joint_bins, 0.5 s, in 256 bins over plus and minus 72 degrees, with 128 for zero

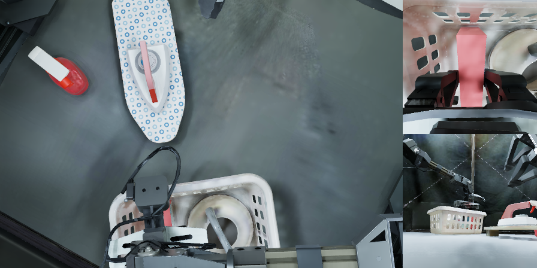R joints 40 21 16 -66 89 55, -71 -79 150, 85 41 -34, -40 7 -91, 48. L joints 35 40 -27 0 77 86, 302 37 66, 0 1 -100, -60 80 0, 29. Camera 149 23 759, -6 -3 -100, -48 88 0

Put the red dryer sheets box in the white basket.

128 128 128 128 128 128 202 128 128 128 128 128 128 202
